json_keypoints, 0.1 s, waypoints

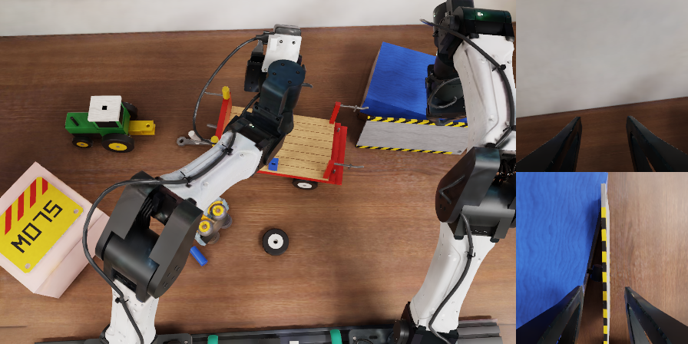R 421 -349 158, -3 -25 -97, -99 14 -1, 41. L 533 -21 231, 98 -1 -19, -4 -99 -13, 44. Camera 23 28 898, 36 -2 -93, -4 -100 0
{"right": {"points": [424.1, -319.6, 274.0, 450.7, -353.5, 158.0, 390.7, -345.3, 157.6]}, "left": {"points": [415.3, -19.5, 254.3, 531.8, -52.9, 227.0, 534.3, 10.3, 235.1]}}

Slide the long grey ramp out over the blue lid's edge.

{"right": {"points": [426.4, -318.1, 273.3, 452.9, -353.4, 157.8, 393.5, -345.5, 157.3]}, "left": {"points": [414.0, -13.3, 280.0, 532.1, -45.4, 259.2, 533.3, 17.9, 265.3]}}
